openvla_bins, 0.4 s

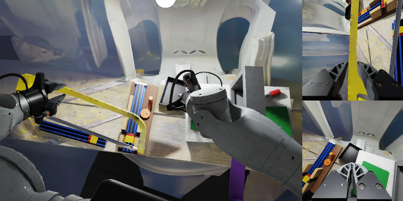R 103 -8 899, -12 -15 98, 97 -24 8, 0. L -267 -30 905, 43 -27 86, -17 91 38, 26. Camera 992, 0 -29 -96

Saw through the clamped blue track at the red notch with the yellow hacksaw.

129 129 129 128 129 128 0 158 143 110 162 138 123 0
